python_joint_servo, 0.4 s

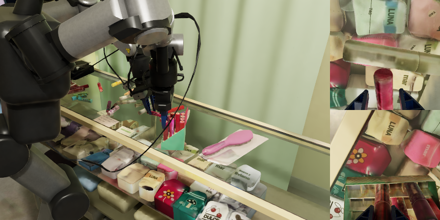R joints 61 -146 -58 -116 75 -52 5, 347 -222 80, 2 5 -100, 64 77 5, 16. L joints -99 36 -96 -85 -84 -52 81, 412 -24 24, 11 -19 -97, 87 49 0, 29. Camera -156 -1016 648, 47 74 -48, 84 -54 -1
right.servo_j([1.060, -2.543, -1.012, -2.021, 1.309, -0.899, 0.083])
right.gripper.move(0.016)
left.servo_j([-1.727, 0.622, -1.683, -1.487, -1.469, -0.908, 1.412])
left.gripper.move(0.029)

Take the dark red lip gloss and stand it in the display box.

right.servo_j([1.049, -2.622, -1.021, -1.977, 1.289, -0.943, 0.114])
right.gripper.move(0.000)
left.servo_j([-1.717, 0.616, -1.689, -1.480, -1.477, -0.898, 1.412])
